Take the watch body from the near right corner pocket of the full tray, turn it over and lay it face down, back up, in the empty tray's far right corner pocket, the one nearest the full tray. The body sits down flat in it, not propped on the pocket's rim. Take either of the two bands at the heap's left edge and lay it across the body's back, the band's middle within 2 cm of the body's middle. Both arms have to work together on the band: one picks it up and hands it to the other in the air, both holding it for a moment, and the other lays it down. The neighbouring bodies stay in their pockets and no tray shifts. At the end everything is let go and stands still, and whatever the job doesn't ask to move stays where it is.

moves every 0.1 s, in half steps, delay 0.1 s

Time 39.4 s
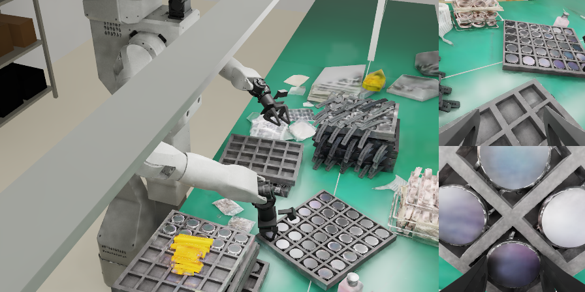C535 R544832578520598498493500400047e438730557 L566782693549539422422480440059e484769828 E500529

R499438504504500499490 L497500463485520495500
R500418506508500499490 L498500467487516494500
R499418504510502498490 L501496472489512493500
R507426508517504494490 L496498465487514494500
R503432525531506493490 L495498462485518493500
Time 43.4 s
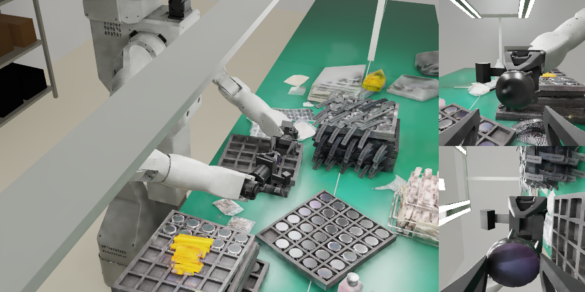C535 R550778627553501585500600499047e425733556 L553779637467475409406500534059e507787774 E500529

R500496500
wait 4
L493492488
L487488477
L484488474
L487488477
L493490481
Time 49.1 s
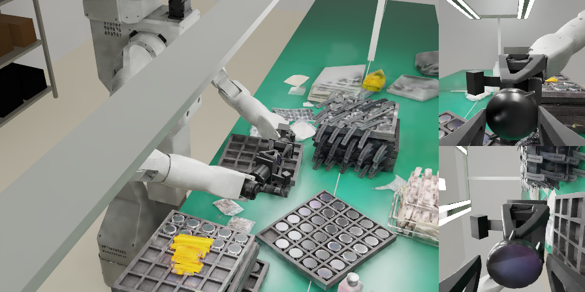C535 R549777627553499585501600500061e423731555 L549777628466474409406500535047e507787770 E500529

R454512442486502509475 L526520559522492503490
R448524444475504518475 L528524554535484502490
R448524462471502519487 L518516538537484502490
R454518474471502519500 L511508530535486502490
R459518481471502519500 L511510526537486502490
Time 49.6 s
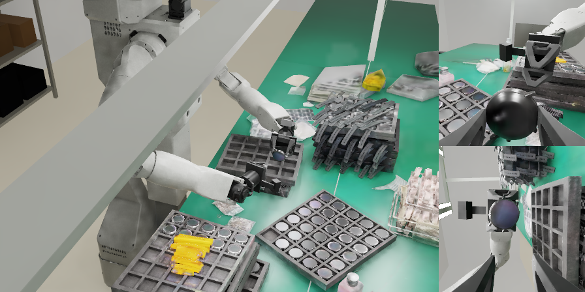C535 R538783616553523582487597481036e413724553 L555782638478499403403490522047e508784783 E500529

R458516485471502519500 L509506524537486502490
R457522482470502522500 L511508524537486502490
R456522480470504522500 L513506523537486502490
R455524480471504521500 L514502520534486500490
R443534489472504527500 L512498521535486502490e501458508
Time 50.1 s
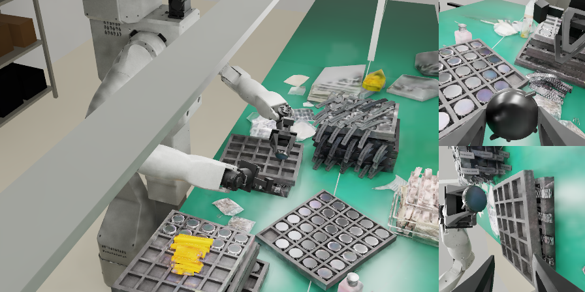C535 R531787612549549572474587458036e406718553 L558785643489527404402483506047e510780789 E500529

R442536491472504527500e476470509 L512496521535486502490e501452502
R441538485468504529500 L511498519537486502490
R439542484464504530500 L511494519535486502490
R436544487465504532500e488474509 L511494517535486502490e512446491
R440532492470504528500 L511494517535486502490
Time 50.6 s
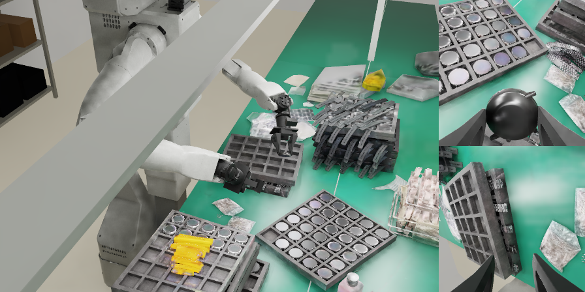C535 R518797607536578551454562437036e401714554 L562789649502559419403483485047e513770789 E500529

R450522492470502524500 L508490516535486502490
R450532497473502525500 L511492513533486503490
R452542496475502526500 L508496510533486503490e626380520
R450556491470504528500e495556521 L516502522541486502490e655344518
R447564489465504532500e506556521 L540506541553478500490e664322506
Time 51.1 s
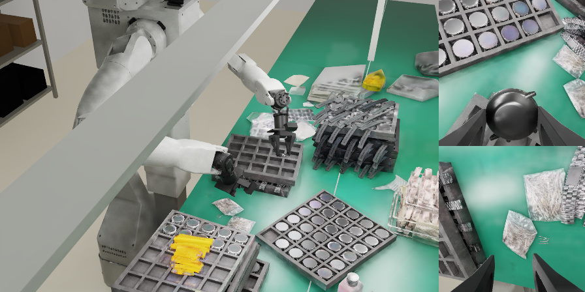C535 R511801602525592531445540426036e400715556 L560791650504574433405483475047e520762787 E500529

R459570494468504529500 L545514547561474499490e665312487
R478568493472502523500 L544524552571470502490e666302465
R495556487478502515500 L539548556575468502490e653312446
R504546471475502513500e579464478 L541562560575468502490e637328437
R510542458472502512500e587456475 L543566561575468501490e621344430
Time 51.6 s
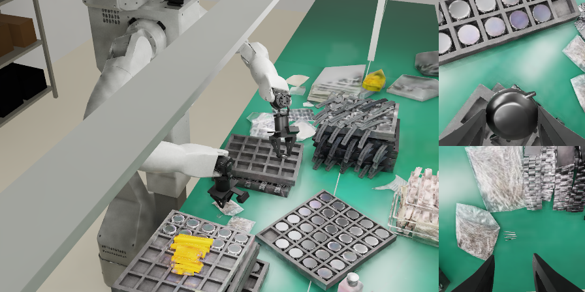C535 R501816603506599513439514422036e404725559 L560792649507584446407486467047e535748785 E500529

R510538462474502511500e585456476 L545558558568472499490e605356432
R505544466478500510500e574464482 L540554551556476497490e590372437
R505542468480500509500e565472485 L537544542545482496490e574386445
R511538471483500506500e556478490 L535536536532486495490e559404457
R515530476488500502500e546484492 L532524524521490494490e542426468
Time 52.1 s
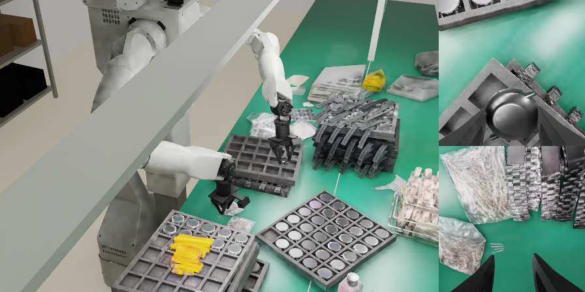C535 R501822600501600505438505422036e411722557 L563802655509595469411494455047e547733778 E500529

R516522479491500499500e535490496 L526514512513494495490e526450478
R518512485495500498500 L518502498
R516506492 L505500492
R508506497 L497508499
L496506499
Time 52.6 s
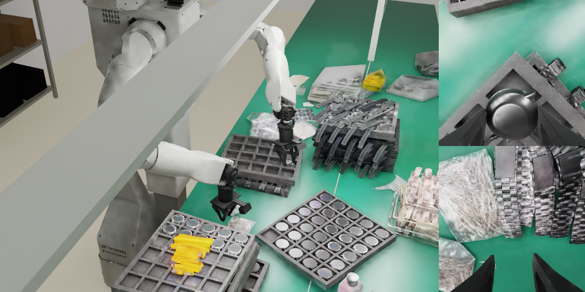C535 R502827597500600500438500422036e416721556 L568806658513597478412501452047e552725774 E500529

L496502499
hold
hold
hold
hold
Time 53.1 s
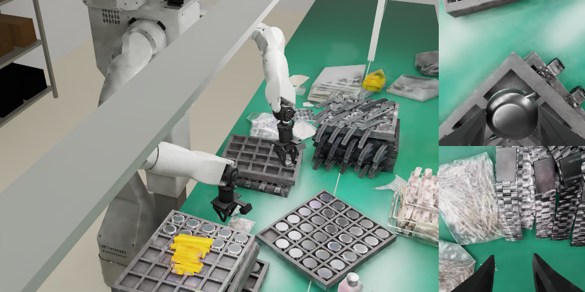C535 R503828597500600500438500421036e417721556 L567807657513597478412501452047e552726774 E500529

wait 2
R500496500
R500496500
R499496498
R500496500
R500496500
L502502499
R500496500 L506508498
R500496500 L506510498
R500496500 L502510499
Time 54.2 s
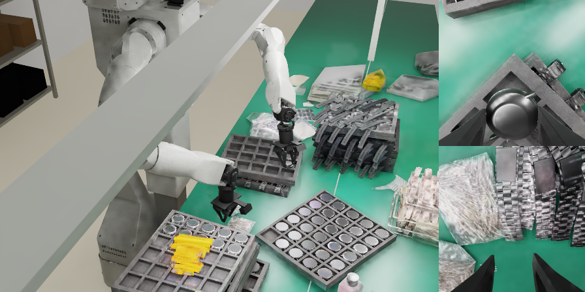C535 R503828597500600500438500421036e417721556 L568808657513596477412501452047e552726773 E500529

L498512501
R500496500 L498510501
L499506503
hold
hold
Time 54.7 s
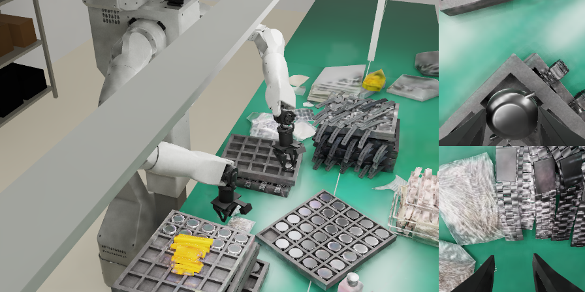C535 R503828597500600500438500421036e417721556 L567811657513597477412501452047e551727773 E500529

L502496499
L502496499
L500496500
L500496500
L500496500
L500496500
R499496498 L500496500
L500496500
L500496500
hold
L501502502
L501508502
L501512502
L500514500
L497508499
hold
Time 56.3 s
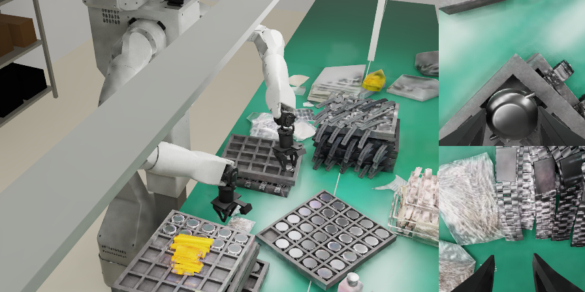C535 R503828597500600500438500421036e417721556 L568813657513597478412501452047e551728772 E500529

hold
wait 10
L498502501500498500490
L499506503
L499510503
L501512502
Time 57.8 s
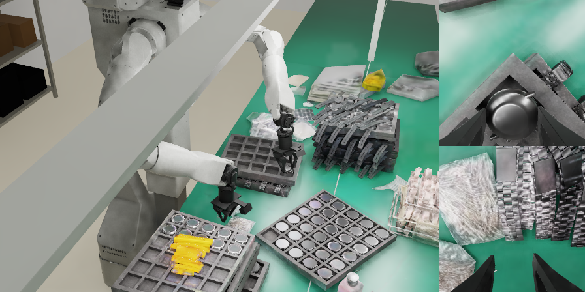C535 R503828597500600500438500421036e417721556 L567815657513597477413500451047e551729772 E500529

L503512501
L498512501
L498506501
hold
hold
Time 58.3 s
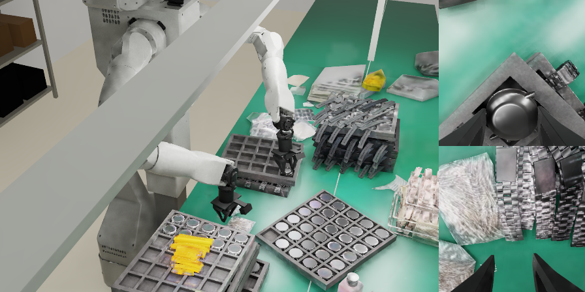C535 R503828597500600500438500421036e417721556 L567818657513597477413501451047e550730772 E500529

hold
L500496500
L500496500
L502496499
L502496499
Le494504502
Le495504504
hold
L499496503
L501496502
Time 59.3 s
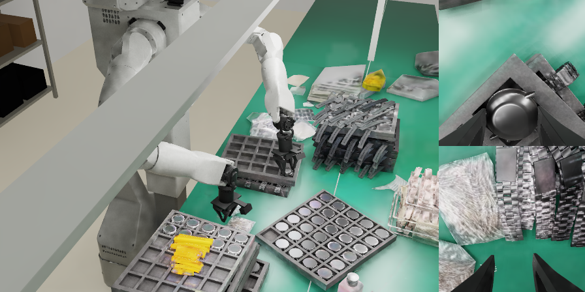C535 R503828597500600500438500421036e417721556 L567818657513596477413500451047e550731772 E500529

L499496504
L497496510
L498498507
L498498505
L499498504
L499498504
L499498504
L499498504
L501498504
L501498502
L501496502
L501496502
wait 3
L501496502
L503496503
L503496503
L503496501
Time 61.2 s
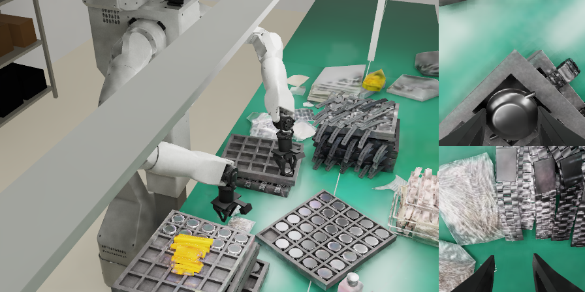C535 R503828597500600500438500421036e417721556 L567818658513597478413500451047e549731772 E500529

L501494497
L501494497
L501494497
L501494497
L501496497
L501496497
L499496498
L499496498
L499496498
L500496500
L500496500
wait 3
L500496500500500500514
L500496500500500500507
hold
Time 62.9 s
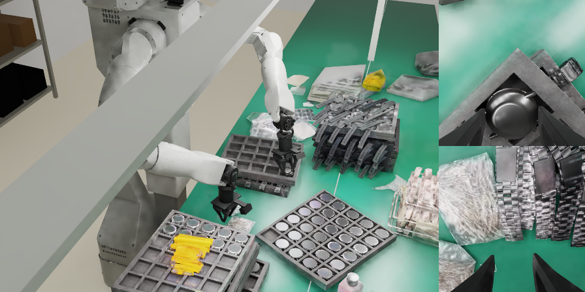C535 R503828597500600500438500421036e417721556 L568818658513597478413501451052e549731773 E500529

hold
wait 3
L500490500
L500482500
L498460501
L501440502
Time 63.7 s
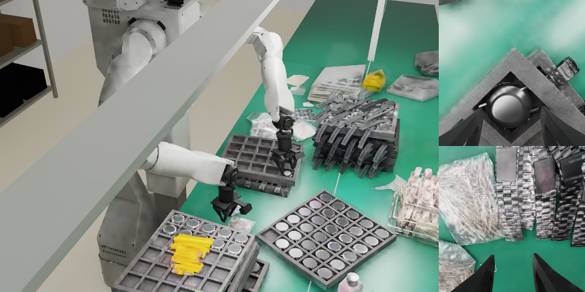C535 R503828597500600500438500421036e417721556 L566817658513597478413500451054e550730773 E500529

L509422501
L511418500
L507448502
L503480503
L501496502
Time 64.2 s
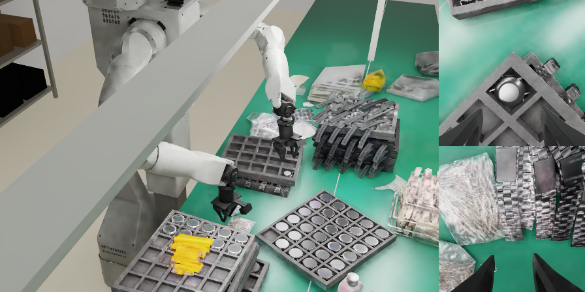C535 R503828597500600500438500421036e417721556 L567802657513596477413500451054e552725775 E500529

L498502505
L499500504
L499500504
L499500504
hold
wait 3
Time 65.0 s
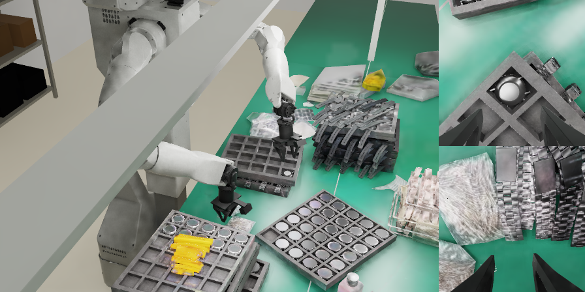C535 R503828597500600500438500422036e417721556 L567802658513596477413500451054e552725775 E500529

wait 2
R499506503500502500500
R497514503 L500496500
R496518501
R495512504498502501500
R499508503
R501510502 L500496500
R502512499
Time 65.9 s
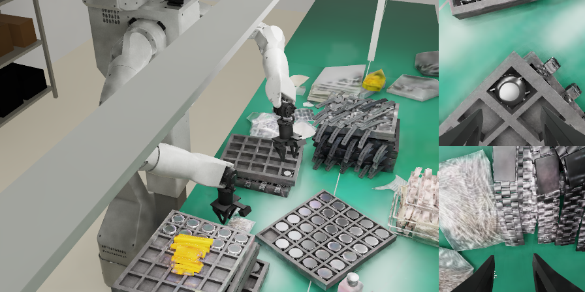C535 R502831597501600499437500422036e417723557 L567802658513596477413500451054e552725775 E500529

R500514500 L500496500
R499510503
R499504503
hold
hold
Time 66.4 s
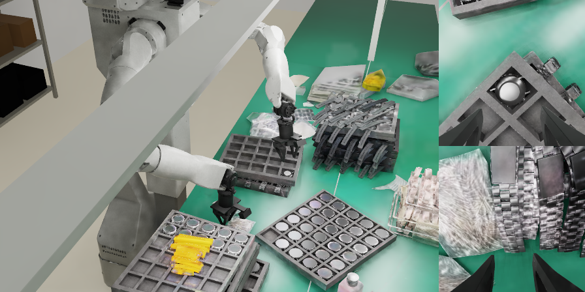C535 R502834597501600499437500422036e418724557 L567802658513596477413500451054e552725775 E500529

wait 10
R500502500
R500508500
R498512501
R496512501
R498506501
hold
hold
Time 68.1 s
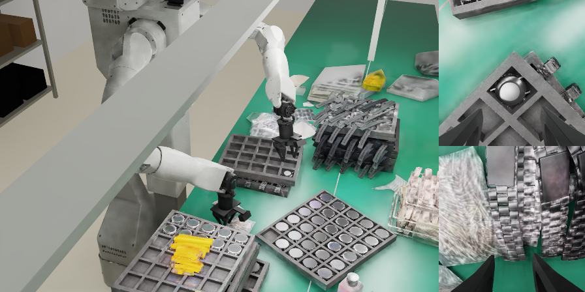C535 R502837597500600499437500423036e419725558 L567802658513596477413500451054e552725775 E500529

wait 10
R498498501
R496502501
R496500501
R497500503
hold
hold
hold
hold
hold
hold
hold
L500496500
hold
hold
hold
R499502498
R499508498
R500508500
R500508500
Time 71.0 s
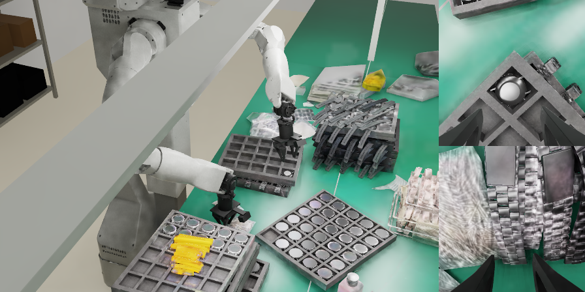C535 R502838597501600499437500422036e419726558 L567802658513596477413500451054e552725775 E500529

R500514500
R498512501
R498510501
R498510501
R498508501
R498508501
R498508501
R498508501
R498508501
R498508501
R498508501
R498508501
R498508501
R498508501
R498508501500500500495
R498508501502500499495
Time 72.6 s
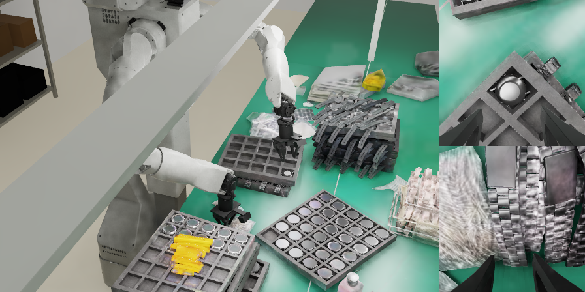C535 R502839597501600499437500422035e419726558 L567802658513596477413500451054e552725775 E500529

R497508499500502500490
R495508498501502502490
R494508496499502503490
R491508493499502503490
R490508491499500503495
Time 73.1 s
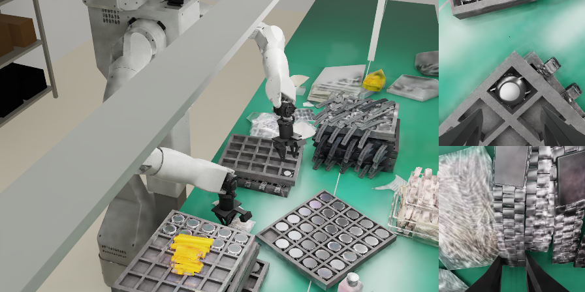C535 R503838599501600501437501422022e420727558 L567802658513596477413500451054e552725775 E500529

R490508491499500503495
R490508491498502501495
R490508491498502501505
R490508491
R490508491
R490508491
R490508491
R490508491
R490508491
R490508491
R490508491
R490508491
R490508491
R490508491
R490500491
R490490491
R491480493
R492470495
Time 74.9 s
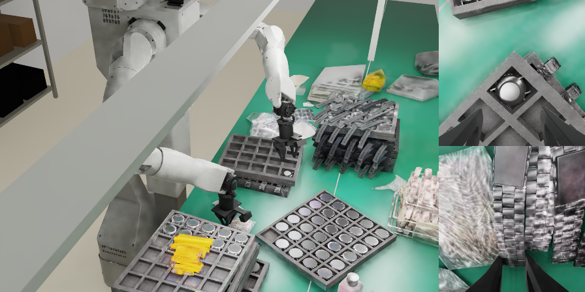C535 R503838599502600501437502422022e419726558 L567802658513596477413500451054e552725775 E500529

R495454493
R498444494
R506458494
R509478495
R501492497
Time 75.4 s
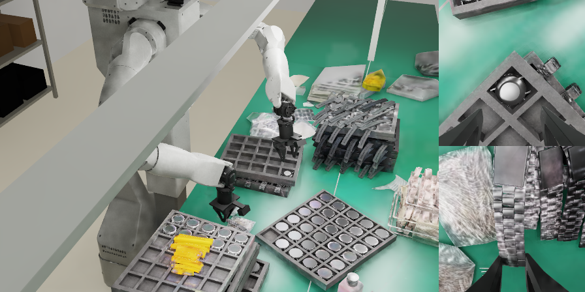C535 R502831598501600500436501423022e416722557 L567802658513596477413500451054e552725775 E500529

R499494498
R499494498
R499494498
R501496497
R502496499
R502496499
R502496499
R500496500
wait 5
R506468504504498499500 L497466497494496506500
R511440507509498495500 L494436496485494512500
R524432513520496486500 L495440498476490517492
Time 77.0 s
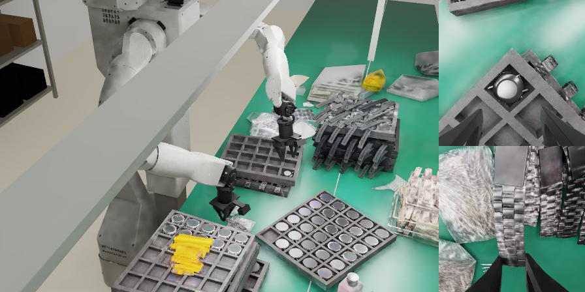C535 R502828599501600502437502422022e416721556 L566801658510596476413496450054e552725777 E500529

R531442510525496482500 L499454498473486518492e499474543
R526458514528496483500 L492478501472486523500e494484543
R526462520531494485500 L491484503475488524500
R529462521530494483500 L491482499473486525500
R518470525532494484500 L489484498473486525500
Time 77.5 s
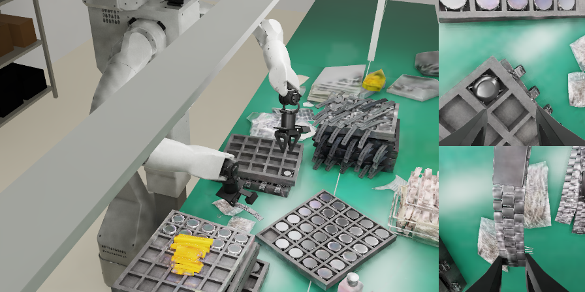C535 R512814604516595526444531423022e411716555 L564791656496588454422468446045e550722787 E500529

R513474523531494486500 L485490501473486525500
R523468515529496485500 L485492501473486525500
R531462516528494483500 L487490500473486525500
R530462519530494483500 L487490500475486524500
R528466519530494483500 L489490498472486523500
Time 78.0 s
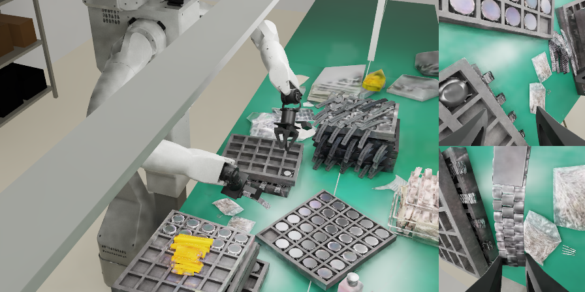C535 R518806611527581553454559433022e409715555 L561788655485572432438440450045e545726795 E500529

R528466519528494483500 L489490498472486523500
R526468520528494483500 L487492498473486525500
R529464526530494483500 L487492498473486525500
R529466526531494485500 L488492496473486525500
R529466526531494485500 L490492495475488524500e462546514
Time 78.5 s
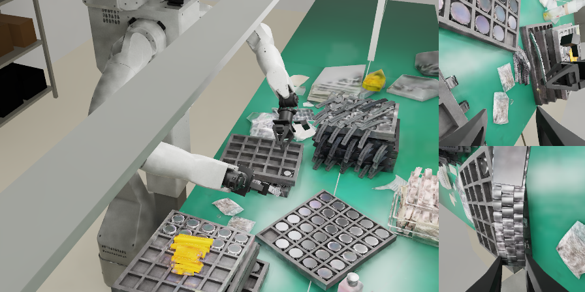C535 R525796616535559573469581450022e411717555 L557784653480548415458417463045e539732801 E500529

R530466525530494483500 L491492493475488524500e458552509
R529466528532494482500 L483494489470486528500e455554506
R528466530532494482500 L476504485472486529500
R526468535531494485500 L474506482474488529500
R523468540529494485500 L481492466475490524500
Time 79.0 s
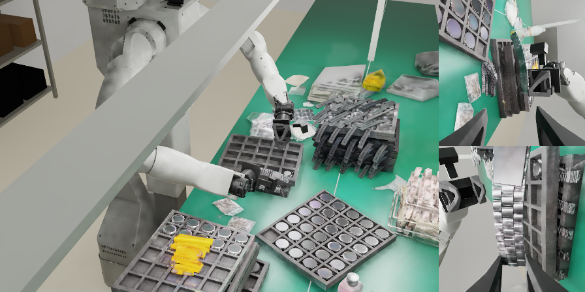C535 R533787622538531587485595473022e416723557 L555781651483523404481404480045e531743803 E500529

R521472539525494487500 L490488461477490519500e459562470
R516478532519496489500 L493488462481492513500e457562469
R510484526514496493500 L487496464485494512500e459558470
R506486523512498493500 L476516470493498511500
R507488519511498494500e519496499 L480512473496500508500
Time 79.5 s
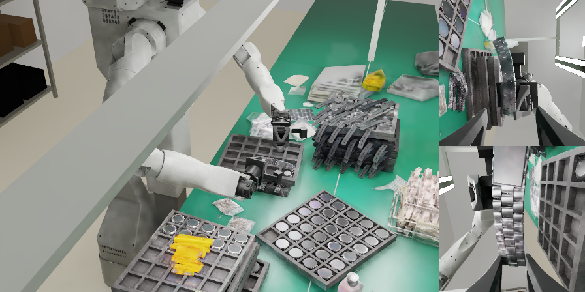C535 R537781630536511592495599490022e421729560 L555779644489504401495400496045e523754798 E500529

R504490516509498495500e520490497 L494496479495498504500e477530477
R509488512505498496500 L503488478494498502500e472532476
R517472506506500494500 L492496479495498504500
R514478508508500493500 L480512480498502507500
R507488512509500495500 L489504481
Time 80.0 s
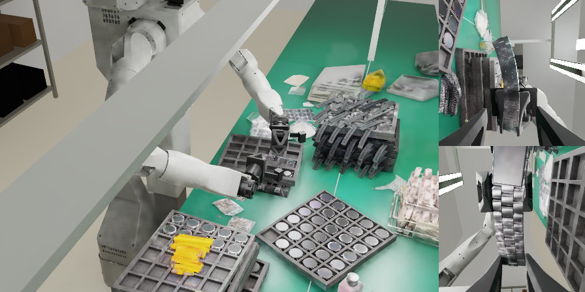C535 R538779633535504594498600497022e424729560 L554779639490501400498400499045e519760793 E500529

R503496509e513494500 L500496487e477522483
R500498506e509490497 L499492492e479518489
R502496499 L494496496
R509484495 L486508497
R507488495 L495500498
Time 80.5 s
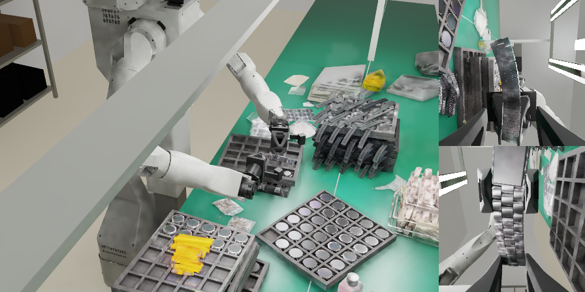C535 R538779635535501594499600499022e425730560 L554779638490500400499400500045e516763791 E500529

L499494496
L497496497
L497496497
R500496500
R500496500
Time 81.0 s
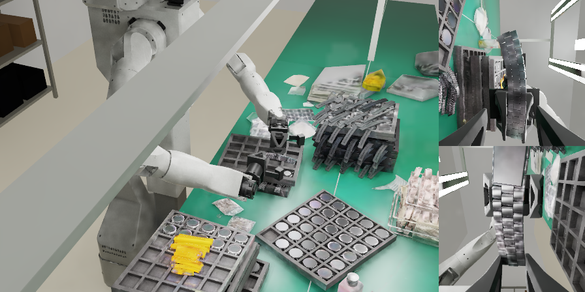C535 R538779635535500594500600500022e425730560 L553779638490500401499400500045e516765790 E500529

R501496502
R501496502
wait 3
L500494483499498504500
L499490468499498509500
L498486465499500509500e479526461
L497488469e473530461
L497494475498500505500
L488506479
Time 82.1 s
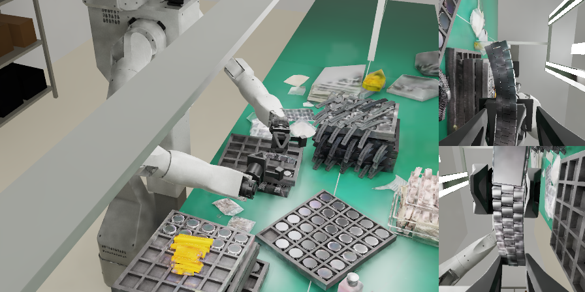C535 R538779635535500594500600500022e425730560 L554777631491499400504400501045e513768784 E500529

L495500485e477518478
L500494487e472520476
L496496484
R500496500 L489504483
L495500485e479514478
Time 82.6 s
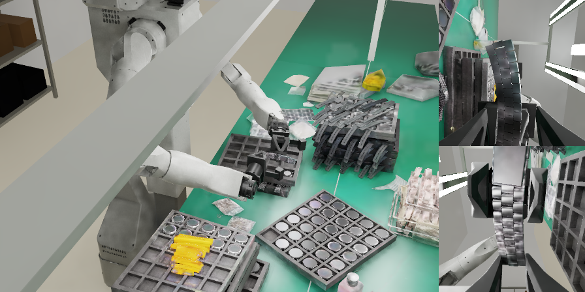C535 R538779635535500594500600500022e425730560 L553777628491499400505400500045e509772779 E500529

L502496493e481512483
L497496497
L493502498501500502495
L498498501500500500495
L501498502500500500490
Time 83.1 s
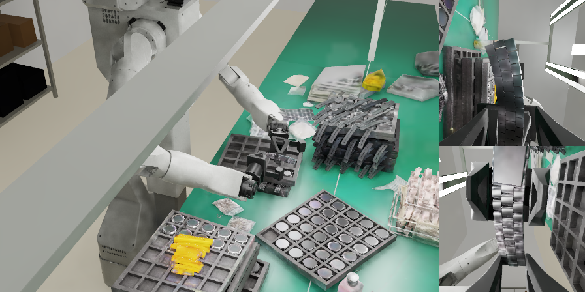C535 R538779635535500594500600500022e425730560 L552778626490499400505400500042e507774776 E500529

L503498501500500500490
L503498501500500500490
L500496500500500500490
L500494500500500500490
L502494499500500500490
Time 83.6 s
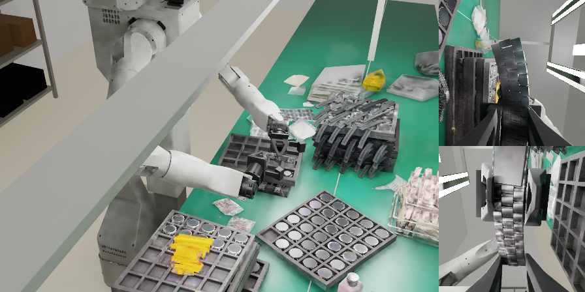C535 R538779635535500594500600500022e425730560 L552778626490500400505400499027e506774776 E500529

L503496501500500500495
L500496500500500500495
L500498500500500500495
L500496500500500500505
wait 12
R499498498500500500523
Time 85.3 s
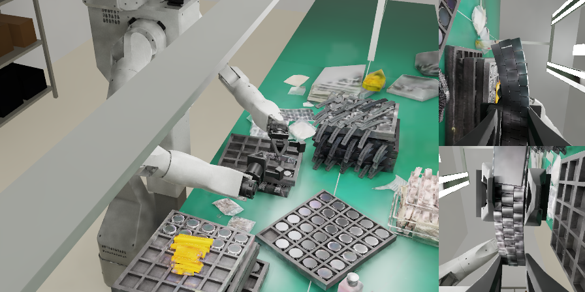C535 R538779635535500594500600500022e425730560 L552778626490500400505400499027e506774776 E500529

R500496500500500500523
R500496500500500500515
hold
hold
hold
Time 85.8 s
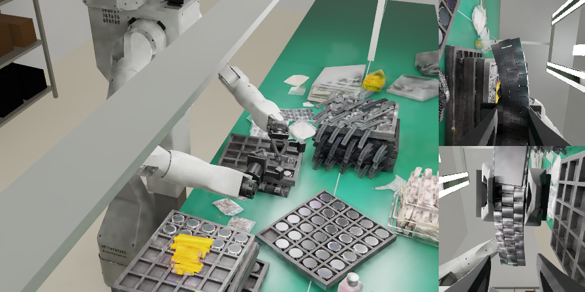C535 R538779635535500594500600500043e425729560 L552778626490500400506400499027e507774777 E500529

hold
R490498474 L504500528503502497500
R481498447 L507502555506504494500
R475500430 L511510560516508486500
R474502422 L520518550525510480500e517476534
R475500426 L518512532528514477500e528476518
R475498430e486464486 L516496520523514477500
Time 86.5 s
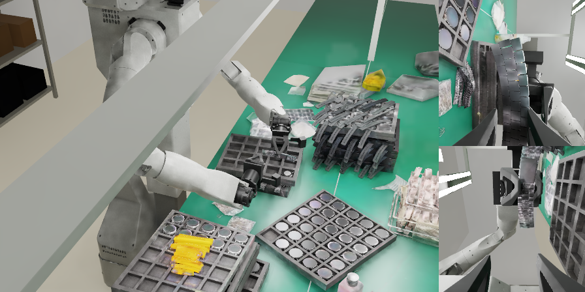C535 R534778623535499594501600501043e421726558 L554784637485515402496401485027e509770785 E500529

R475498432e488464485 L517496517525514474500
R480494428 L518502521526514473500
R494486449 L522506524527514475500
R499494479 L518504521525514476500e556448514
L518502519525514476500e560442512
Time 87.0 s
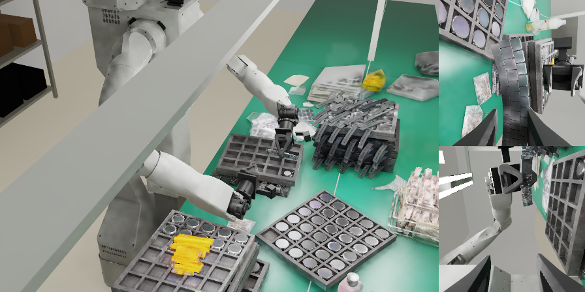C535 R529778608536500593501600500043e418720556 L556786641478540411473410466027e518764786 E500529

R499498504 L523500523526514473500
R499498504e512482493 L532496523526514473500
Re512478493 L525500521525514474500e554442502
R506490498 L515504518525514476500e556436503
R513480495 L522504524526514473500
